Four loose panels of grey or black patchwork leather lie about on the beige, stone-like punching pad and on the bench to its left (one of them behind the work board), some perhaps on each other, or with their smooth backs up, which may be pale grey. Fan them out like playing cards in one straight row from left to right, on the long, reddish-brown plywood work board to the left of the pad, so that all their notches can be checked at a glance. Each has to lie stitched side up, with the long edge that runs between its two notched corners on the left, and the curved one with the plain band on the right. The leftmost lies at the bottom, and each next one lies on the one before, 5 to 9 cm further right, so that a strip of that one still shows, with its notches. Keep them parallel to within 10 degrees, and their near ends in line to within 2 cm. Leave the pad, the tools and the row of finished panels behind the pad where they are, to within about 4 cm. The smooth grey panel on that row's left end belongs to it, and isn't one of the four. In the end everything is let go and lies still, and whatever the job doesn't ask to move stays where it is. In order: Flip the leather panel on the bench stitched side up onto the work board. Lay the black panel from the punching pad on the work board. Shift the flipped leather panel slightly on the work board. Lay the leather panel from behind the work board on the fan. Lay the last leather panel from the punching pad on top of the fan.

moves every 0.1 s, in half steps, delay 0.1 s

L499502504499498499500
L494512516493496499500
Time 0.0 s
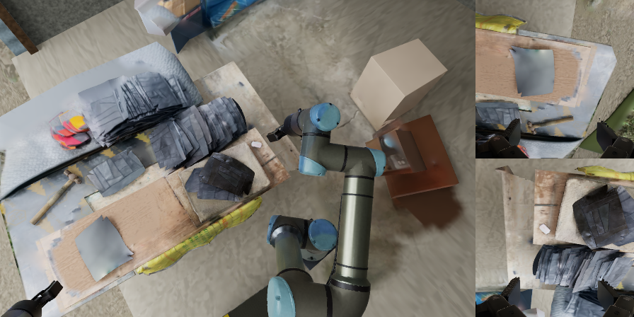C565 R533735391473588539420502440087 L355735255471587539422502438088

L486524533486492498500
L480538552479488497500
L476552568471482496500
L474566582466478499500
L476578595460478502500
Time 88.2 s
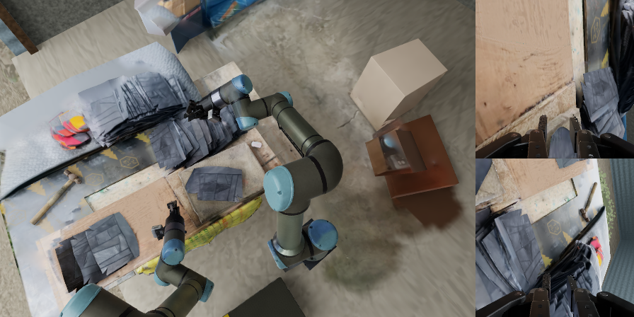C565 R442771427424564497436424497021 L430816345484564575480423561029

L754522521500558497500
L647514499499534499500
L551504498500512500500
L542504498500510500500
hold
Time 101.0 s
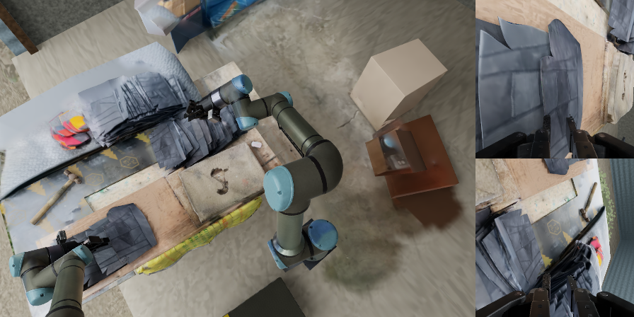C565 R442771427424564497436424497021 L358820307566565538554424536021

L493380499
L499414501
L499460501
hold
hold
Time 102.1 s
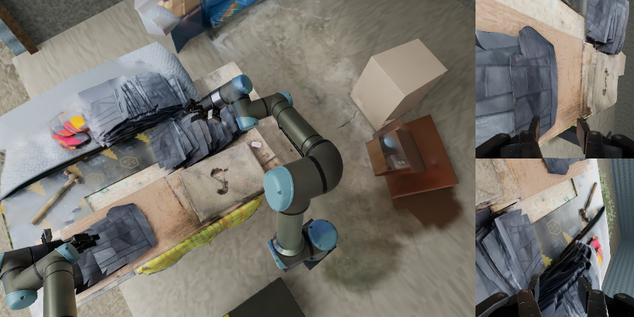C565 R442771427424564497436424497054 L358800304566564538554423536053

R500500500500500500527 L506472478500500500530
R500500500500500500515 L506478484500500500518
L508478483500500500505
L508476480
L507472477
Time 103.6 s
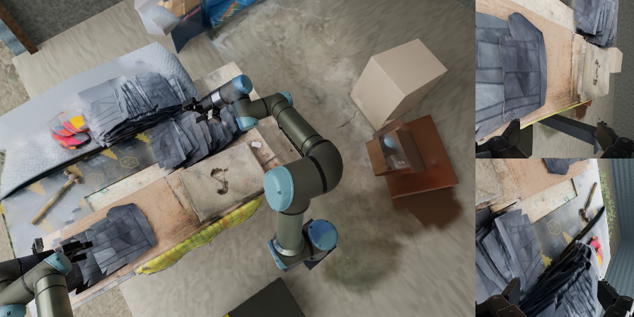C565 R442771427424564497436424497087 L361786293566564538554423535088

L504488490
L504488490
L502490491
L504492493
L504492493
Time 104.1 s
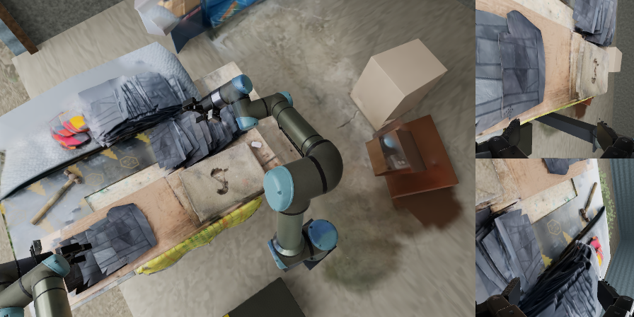C565 R442771427424564497436424497087 L362784291566564538554423535088

L503492494
L503492494
L503494494
L501492496
L501494496
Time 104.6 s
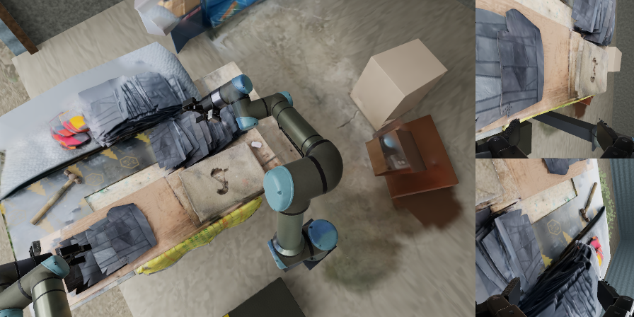C565 R442771427424564497436424497087 L362782290566564538554423535088

L501494496
L501492496
L501494496
L501494496
L501494496
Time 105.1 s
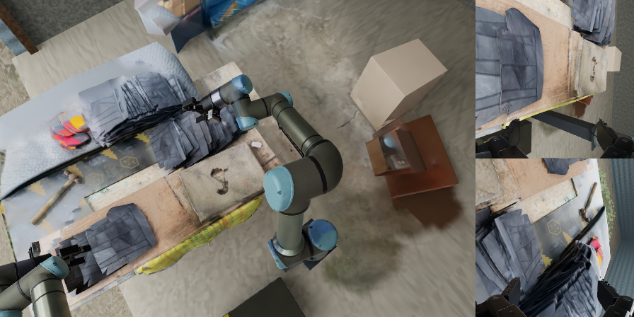C565 R442771427424564497436424497087 L362782290566564538553423536088

L501492496
L501492496
L501494496
L500496497
hold
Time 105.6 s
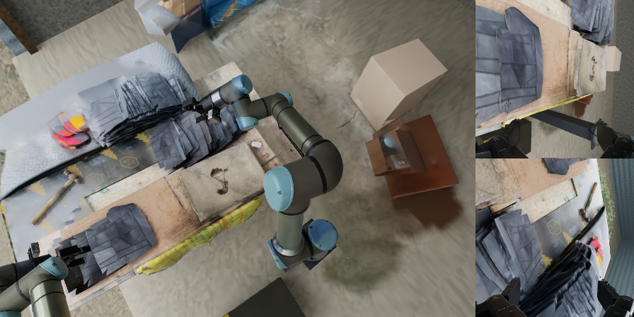C565 R442771427424564497436424497087 L362781289566564538553423536088

hold
hold
hold
hold
hold
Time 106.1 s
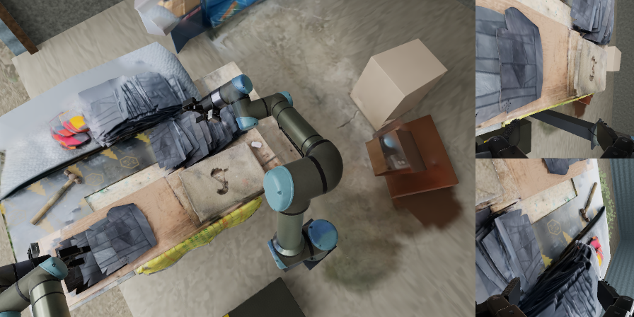C565 R442771427424564497436424497087 L362780289566564538553423536088

hold
hold
hold
hold
hold
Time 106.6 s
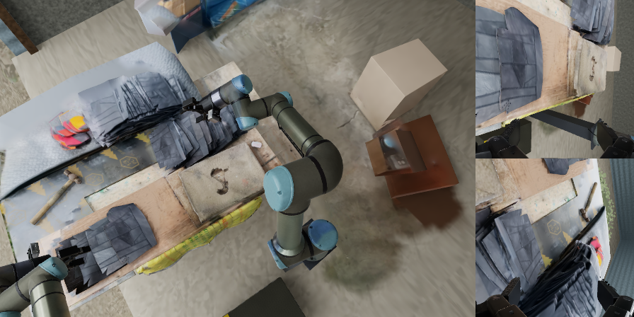C565 R442771427424564497436424497087 L362780289566564538553423536088

hold
hold
hold
hold
hold
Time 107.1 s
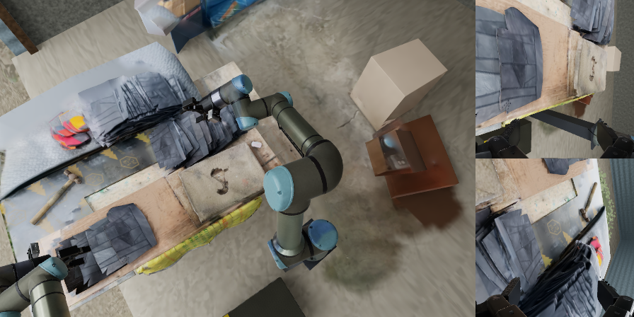C565 R442771427424564497436424497087 L362780289566564538553423536088

done
